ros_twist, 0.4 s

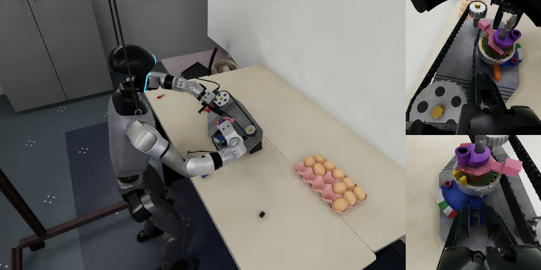R 373 -47 66, 30 84 -45, 88 -6 47, 20. L 373 71 101, 53 -63 -57, -84 -30 -46, 0. Camera -68 -805 863, 28 68 -67, 93 -38 0

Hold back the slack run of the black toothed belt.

right_twist: {linear: {x: -0.001, y: 0.003, z: -0.001}, angular: {x: 0.00, y: 0.00, z: 0.01}}
right_gripper: {position: 0.000}
left_twist: {linear: {x: 0.000, y: 0.000, z: 0.000}, angular: {x: 0.00, y: 0.00, z: 0.00}}
left_gripper: {position: 0.000}
